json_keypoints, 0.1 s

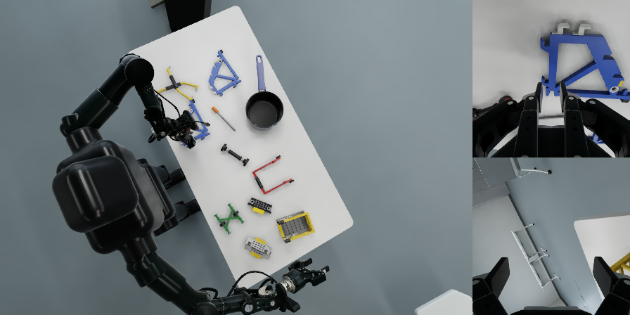R 510 -560 176, 91 -5 -42, -37 40 -84, 88. L 292 152 76, 25 -3 -97, -3 100 -4, 26. Camera 320 -207 1512, 7 13 -99, 88 -47 0
{"right": {"points": [400.8, -554.1, 226.0, 529.4, -582.0, 221.2, 489.9, -538.6, 130.4]}, "left": {"points": [261.3, 155.8, 192.0, 290.9, 174.8, 74.9, 292.3, 128.8, 76.9]}}

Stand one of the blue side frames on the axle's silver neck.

{"right": {"points": [400.8, -554.1, 226.1, 529.3, -582.1, 221.3, 489.9, -538.6, 130.4]}, "left": {"points": [254.8, 152.7, 189.1, 285.7, 173.5, 72.8, 285.8, 128.3, 73.5]}}
